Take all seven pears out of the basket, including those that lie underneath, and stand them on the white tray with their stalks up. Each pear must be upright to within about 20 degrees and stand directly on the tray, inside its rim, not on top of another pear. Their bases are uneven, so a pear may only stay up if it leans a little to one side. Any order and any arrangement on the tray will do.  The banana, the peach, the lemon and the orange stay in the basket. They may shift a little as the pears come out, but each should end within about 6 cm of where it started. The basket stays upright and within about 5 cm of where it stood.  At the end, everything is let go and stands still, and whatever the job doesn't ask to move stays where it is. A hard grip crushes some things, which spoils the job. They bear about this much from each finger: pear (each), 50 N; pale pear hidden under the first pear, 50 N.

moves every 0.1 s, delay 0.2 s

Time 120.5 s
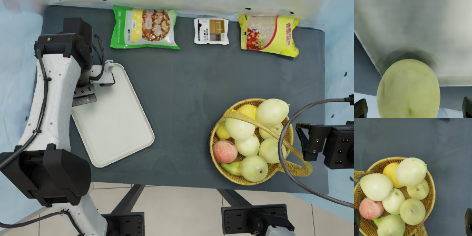C584 R576603256498589546600500505098 L431659287458590491535507407089

L546474481508489491500
L539479481506489492500
L539482479506488491500
L539483477507487491500
L543483473507487490500
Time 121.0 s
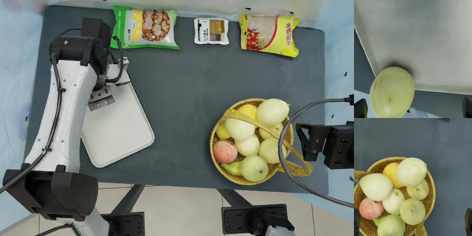C584 R576603256498589546600500505098 L445654283464593495545513412089

L534483482507490492500
L534483482507489491500
L534486479507488491500
L539487474507487490500
L534486481507489491500
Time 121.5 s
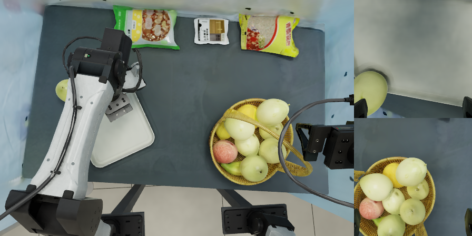C584 R576603256498589546600500505098 L456652275469595496555514418089

L535486484509489491500
L535487482509487490500
L540488477509487490500
L534487484508489490500
L535487485509488490500
